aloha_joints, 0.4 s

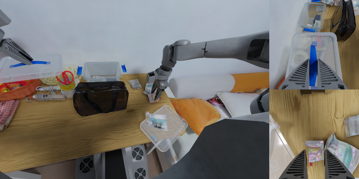R joints 26 -64 -121 -109 17 -40 56, 320 -314 57, 0 0 -100, 100 0 0, 60. L joints -54 50 153 -59 -60 -5 -71, 446 374 268, 12 -37 -92, -98 -19 -5, 24. Base. Head -15 49. Camera -115 9 633, 64 -24 -73, -21 -97 14
[-0.937, 0.877, 2.670, -1.032, -1.049, -0.092, -1.240, 0.20, 0.450, -1.121, -2.119, -1.895, 0.295, -0.693, 0.976, 0.50, 0.000, 0.000, 0.000, -0.259, 0.850]

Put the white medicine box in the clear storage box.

[-0.937, 0.877, 2.670, -1.032, -1.049, -0.092, -1.240, 0.16, 0.435, -1.115, -2.119, -1.885, 0.295, -0.691, 0.961, 0.51, 0.000, 0.000, 0.000, -0.259, 0.847]
